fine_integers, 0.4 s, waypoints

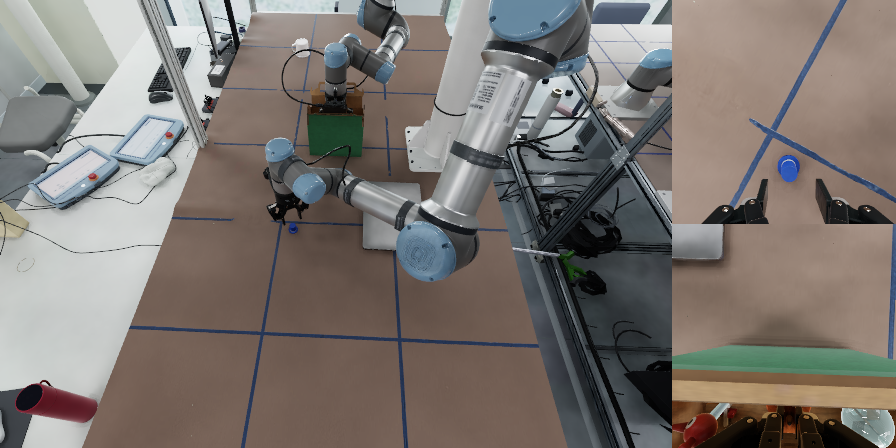R 422 -11 102, 0 1 -100, 100 -1 0, 13. L 558 420 67, 0 0 -100, -89 -46 0, 55. Camera 378 1109 1013, 2 -58 -82, -100 -4 -1
42182,-1053,10244,-22362,-22030,-94,1314,55791,42037,6717,26789,-16380,-5,5524

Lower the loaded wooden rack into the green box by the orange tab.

42178,-1148,9714,-22359,-22046,-68,22,55808,42038,6719,26787,-16389,-5,5476
